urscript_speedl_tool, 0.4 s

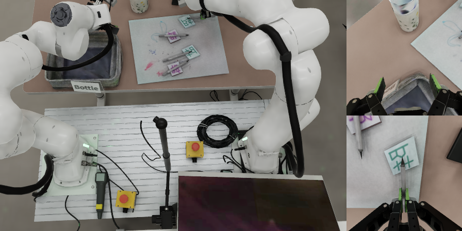R 130 1123 826, 0 100 0, -18 0 98, 8. L -276 1026 723, 17 84 52, 86 13 -50, 88. Camera 1155, 0 95 30, 100 0 0

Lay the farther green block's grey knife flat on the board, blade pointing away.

speedl(in_tool([-0.011, -0.022, -0.037, 0.00, -0.03, 0.63]), a=5) # right
rq_move(255) # right
speedl(in_tool([0.000, 0.000, 0.000, 0.00, 0.00, 0.00]), a=5) # left
rq_move(0) # left
